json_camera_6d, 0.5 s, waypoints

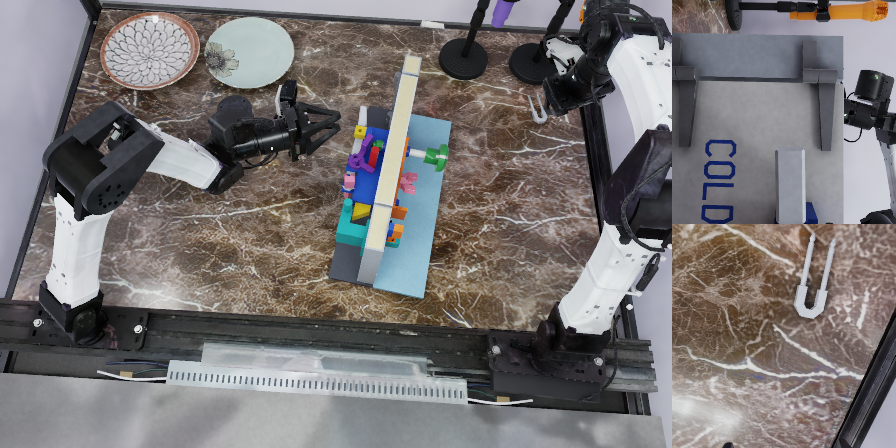R 418 -223 953, 5 16 99, 94 -34 1, 42. L -4 -185 932, 96 -25 15, 3 -42 -90, 32. Camera 926, 2 -39 -92
{"right": {"position": [0.418, -0.223, 0.953], "rotation": [-0.339, -0.926, 0.169, 0.939, -0.343, 0.007], "gripper": 0.042}, "left": {"position": [-0.004, -0.185, 0.932], "rotation": [-0.294, -0.869, 0.399, 0.028, -0.425, -0.905], "gripper": 0.032}}

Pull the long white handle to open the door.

{"right": {"position": [0.436, -0.239, 0.987], "rotation": [-0.167, -0.977, 0.129, 0.985, -0.161, 0.058], "gripper": 0.042}, "left": {"position": [-0.004, -0.185, 0.931], "rotation": [-0.294, -0.869, 0.399, 0.029, -0.425, -0.905], "gripper": 0.032}}
